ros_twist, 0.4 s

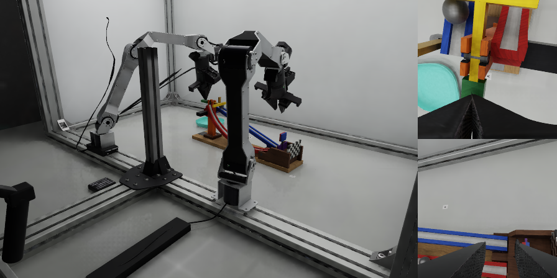R 376 -218 207, 60 15 -79, -2 -98 -21, 27. L 416 148 185, 28 13 -95, -96 2 -28, 0. Camera -594 -693 500, 72 59 -36, 63 -78 0

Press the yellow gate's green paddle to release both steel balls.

right_twist: {linear: {x: 0.000, y: 0.000, z: 0.000}, angular: {x: 0.00, y: 0.00, z: 0.00}}
right_gripper: {position: 0.026}
left_twist: {linear: {x: 0.000, y: 0.001, z: -0.012}, angular: {x: 0.00, y: 0.00, z: 0.00}}
left_gripper: {position: 0.000}
